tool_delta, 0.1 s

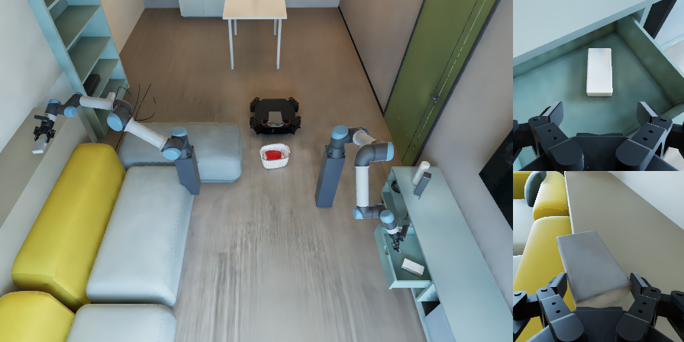R -1494 1540 1678, -21 49 -85, -98 -4 21, 72. L 947 1949 1092, 49 83 -28, -50 0 -87, 85. Camera 2311, 0 74 67, 100 0 0

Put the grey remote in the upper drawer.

R502500497500500500461 L500500500500500500501
